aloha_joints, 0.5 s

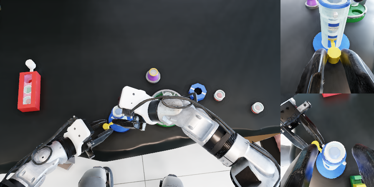R joints -50 -34 54 -4 36 36 30, 269 62 105, 11 80 -59, 99 -14 0, 43. L joints 5 45 -30 0 -27 -8 -21, 237 101 39, 60 -68 -42, -74 -67 1, 15. Camera 91 -8 723, 35 3 -94, 9 -100 0
[0.087, 0.782, -0.531, -0.004, -0.471, -0.135, -0.368, 0.22, -0.866, -0.602, 0.947, -0.074, 0.635, 0.625, 0.520, 0.62]

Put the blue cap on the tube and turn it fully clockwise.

[0.056, 0.715, -0.553, 0.147, -0.431, -0.223, -0.402, 0.00, -0.556, -0.904, 0.639, -0.293, 0.792, 0.602, 0.285, 0.95]
